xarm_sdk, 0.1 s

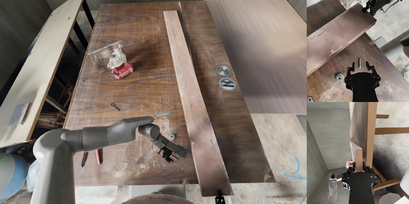R 83 -297 48, 98 -6 -18, -18 0 -98, 28. L 258 -88 61, -29 -49 -82, -86 50 0, 46. Camera 148 0 854, 48 3 -88, 1 -100 -2
right.set_servo_cartesian([83.0, -296.6, 47.8, -100.5, -0.6, -93.6])
right.set_gripper_position(335)
left.set_servo_cartesian([258.2, -87.8, 61.4, 179.9, -34.9, -120.2])
left.set_gripper_position(550)

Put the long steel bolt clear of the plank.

right.set_servo_cartesian([78.9, -277.5, 33.1, -100.5, -0.1, -93.7])
right.set_gripper_position(0)
left.set_servo_cartesian([258.1, -87.9, 61.4, 179.8, -34.9, -120.2])
left.set_gripper_position(559)
